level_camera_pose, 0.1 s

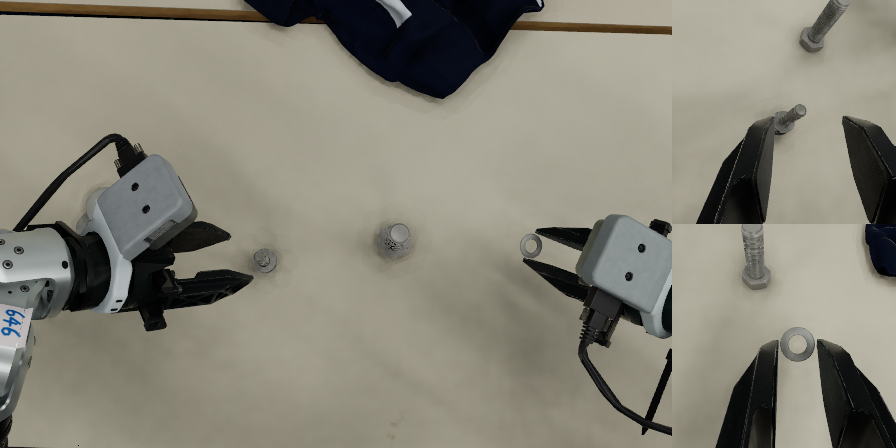R 162 603 58, -72 58 37, 42 -5 91, 18. L -87 596 52, 75 65 14, 47 -37 -80, 35. Camera 683, 0 99 13, 100 0 0
R541651265428558537542495591018 L478649263575565514547463420035

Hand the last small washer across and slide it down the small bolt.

R536642265419542540538488592000 L480644264586550509539446425036
